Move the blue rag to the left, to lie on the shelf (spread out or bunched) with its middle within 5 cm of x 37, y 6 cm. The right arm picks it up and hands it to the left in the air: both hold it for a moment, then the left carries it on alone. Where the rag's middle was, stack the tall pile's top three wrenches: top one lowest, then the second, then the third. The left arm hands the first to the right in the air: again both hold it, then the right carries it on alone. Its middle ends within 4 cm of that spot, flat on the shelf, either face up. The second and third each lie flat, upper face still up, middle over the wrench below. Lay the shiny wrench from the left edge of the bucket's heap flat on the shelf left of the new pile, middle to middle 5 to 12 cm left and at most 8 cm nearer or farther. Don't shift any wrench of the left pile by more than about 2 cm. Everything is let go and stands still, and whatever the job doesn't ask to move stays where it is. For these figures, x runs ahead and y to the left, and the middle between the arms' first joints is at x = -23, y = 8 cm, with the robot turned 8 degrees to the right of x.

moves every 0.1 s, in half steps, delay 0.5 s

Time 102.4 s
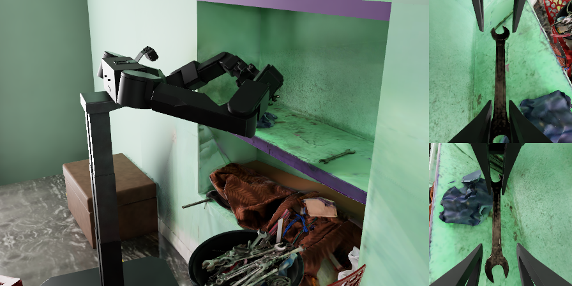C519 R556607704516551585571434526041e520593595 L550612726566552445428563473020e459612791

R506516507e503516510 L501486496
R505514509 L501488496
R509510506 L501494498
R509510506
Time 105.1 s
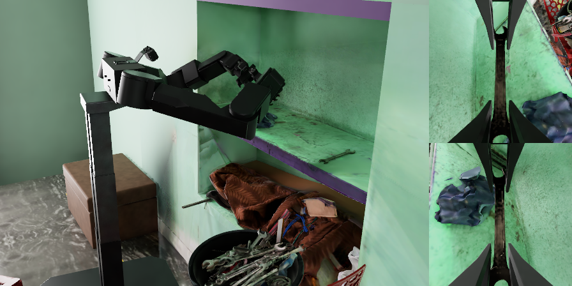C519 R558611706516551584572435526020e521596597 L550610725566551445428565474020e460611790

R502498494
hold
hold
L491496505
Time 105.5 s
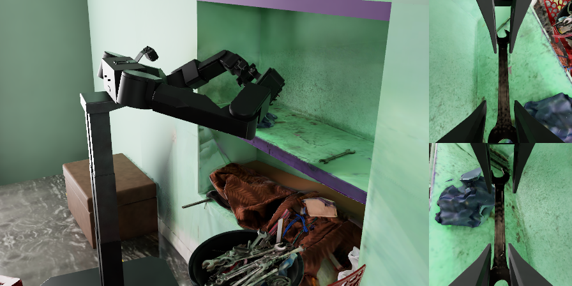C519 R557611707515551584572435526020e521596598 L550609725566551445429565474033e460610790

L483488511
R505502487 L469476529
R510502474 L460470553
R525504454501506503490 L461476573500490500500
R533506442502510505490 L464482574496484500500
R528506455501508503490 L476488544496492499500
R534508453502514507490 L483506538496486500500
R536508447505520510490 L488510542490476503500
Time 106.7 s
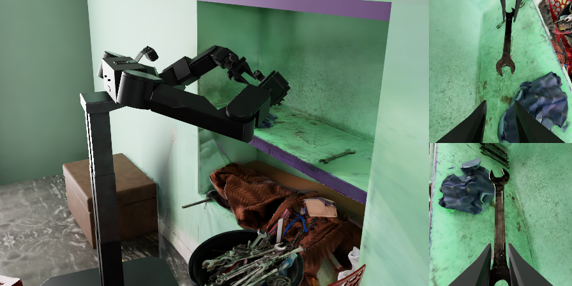C519 R561613697517552584574437524020e518596591 L542605740570550448430563466033e448610799

R541520434505532519490 L482522551487468506500
R541516439508534518490e479520472 L482512545486470503500
R544518438508534518490e478522474 L482510545487468501500
R539520438507532520490 L484514545486468503500e471538497
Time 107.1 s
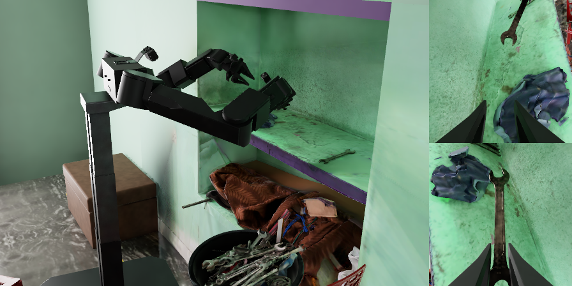C519 R567615688525551582582443510020e515597586 L541607747577547457436558450033e443614801

R542518437505534519490 L484516545488468504500
R543516435506536517490 L488512547486468503500
R542514437508534518490 L486512542487470501500
R538520436507532520490 L487512544488468502500
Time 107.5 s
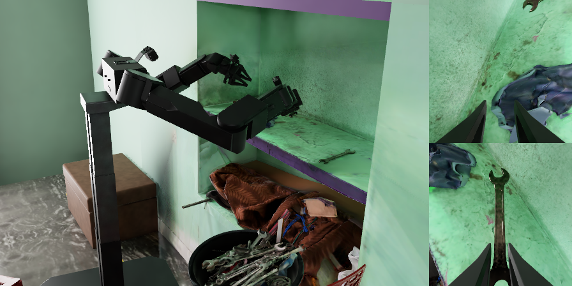C519 R575619677536552577589455489020e511600580 L539610758584546472450549429033e436621802

R543520435505534519490 L488514542488468504500
R543518433506534517490 L490510541486468503500
R541518434506534517490 L492510538484468502500
R541518434505534519490 L492514536487470501500
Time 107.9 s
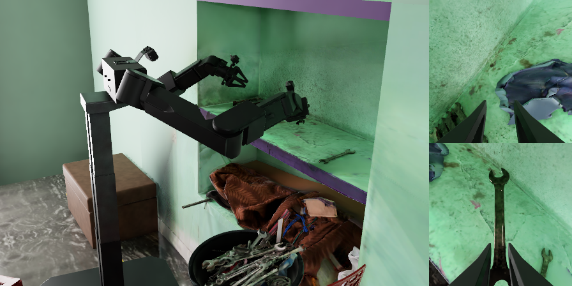C519 R582623666546555570589469466020e508602576 L537614769588547489468538413033e431628801

R541518434507534520490e494516498 L492514538486470503500
R542522437507532516490e497518501 L490514541486468503500
R538530446509530516490 L493512540486468503500
R532544463506520513490 L496522543483468504500
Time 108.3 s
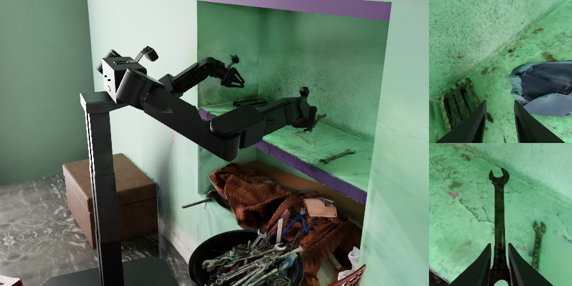C519 R589628654553559560582482445021e506603574 L535617780586550507491528404033e429632800

R529550475505512509490 L503524548484468502500
R520558487504508506490 L514534557485468505492
R514556491 L523540561486470508492
R507542498 L523532546489480506495e522488500
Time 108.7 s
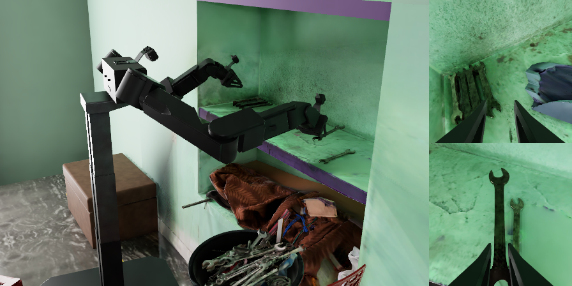C519 R597632641558565549568494427021e505605573 L533620789582553522514518403033e429636797

R506530502 L527522545492482503488e523482501
R504522506 L533524552494482504488
R502524507 L538536562491478505494
R500520506 L527528534494486504500
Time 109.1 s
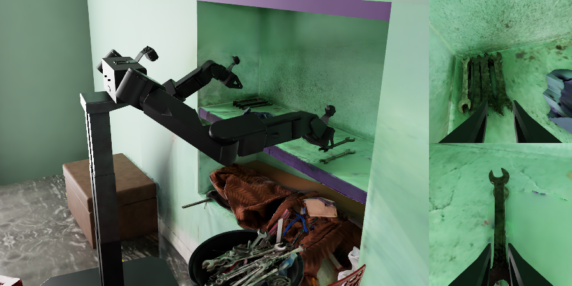C519 R602640635559566546562500421021e505607575 L533625799574558534536509407027e432637795

R500516506 L524526531496490505495
R502512507 L526524538497488503495
R502512507 L525528540494486504500
R501512509 L521524530497488503500
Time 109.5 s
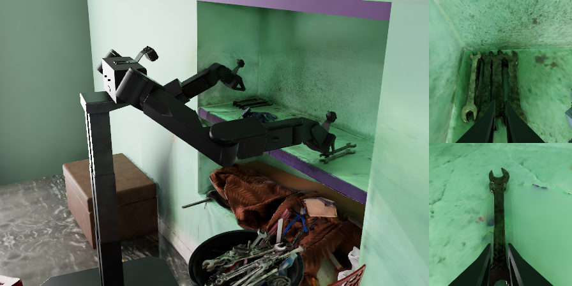C519 R603645634559566546561500421021e506608575 L538631810568562540548503413012e436636794

R501510509 L516520524497492503496
R501508509 L514514518497494501500
R502508507 L511510515
R502508507 L511508511497498501500
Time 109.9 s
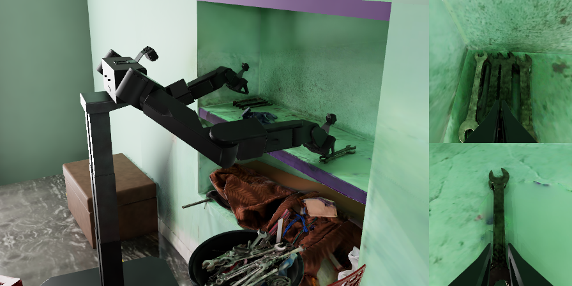C519 R603646634559566546561500421021e506609575 L543637816563565543555501417004e441635792

R500506506 L509506510
R499502504 L510502508498496499500
L509504506
L509506504
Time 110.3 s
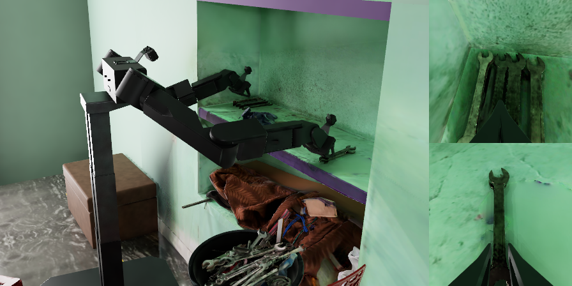C519 R603647634559566546561500421021e506609576 L546642821560566545560501420000e444634791

L507502503
L504498501
L504494500
L504494500
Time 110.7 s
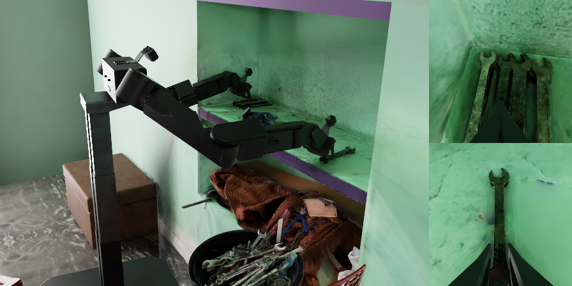C519 R603648635559566546562500421021e506609576 L547644822559567546561501421000e445634790

L505494498
L505494498
L505494498
L504496500
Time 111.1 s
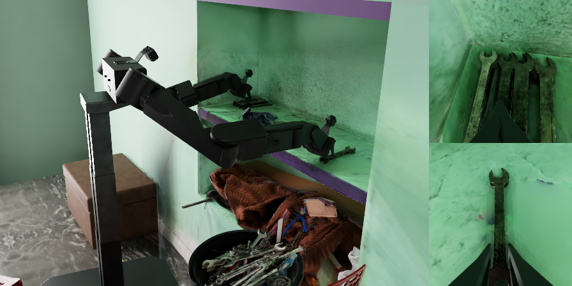C519 R603648635559566546562500421021e506609576 L547645823558567546562501421000e445634790

L501498503
hold
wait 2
R500500500 L494508498
R500502500 L491514496
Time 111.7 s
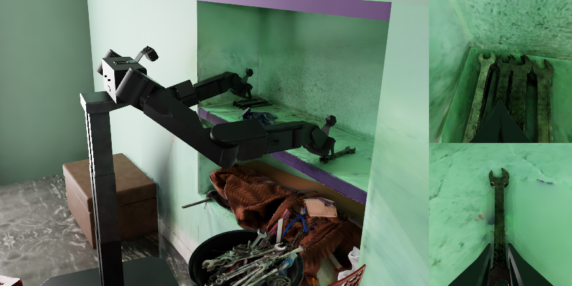C519 R603648635559566546562500421021e506609576 L547645823559567546561500421000e446634789

R500502500 L482522491
R500504500 L474534485
R500502500500500500515 L464528484
R499502502500500500515 L456516485
R499502502500500500513 L449516487
L448516486
R500492500 L448514484
R500484500 L448514484
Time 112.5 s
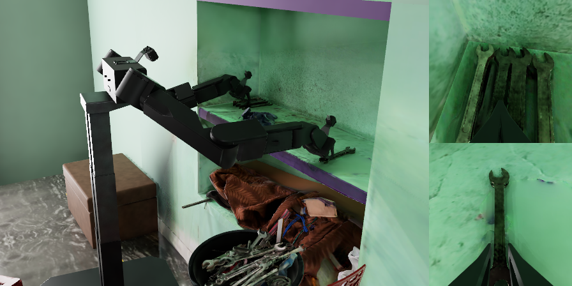C519 R603648635559566546562500421021e506610576 L546647821560566545561499421000e443637789

R496462499 L452508485
R493446497 L456502487
R496446500 L468502494
R495450490 L470494495504504501514
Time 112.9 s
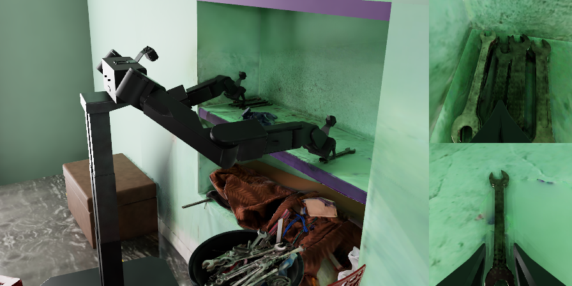C519 R603648635559566546562500421034e506609576 L539647817561566545561498421000e437640790

R491460486 L467486491504506501509
R493466491 L465482495504510500526
R498474495 L474484494504512500518
R498482499 L477488498503510499511
